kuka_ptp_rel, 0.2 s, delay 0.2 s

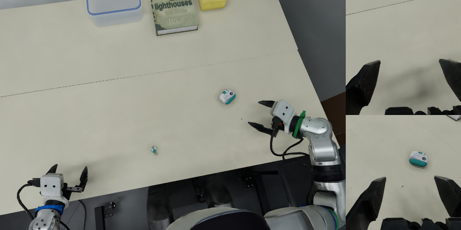R joints 1 -57 -18 -5 25 23 61, 275 -250 93, 57 57 -59, 74 -67 6, 67. L joints 20 47 36 -9 -29 27 -45, 239 341 80, 81 -21 -54, -30 -95 -8, 81. Camera 151 52 762, 26 -6 -96, -23 -97 1

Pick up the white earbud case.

R: PTP_REL {A1 -13.27, A2 5.79, A3 0.81, A4 0.08, A5 3.08, A6 23.39, A7 -16.15}
R: GRIP(65.6)
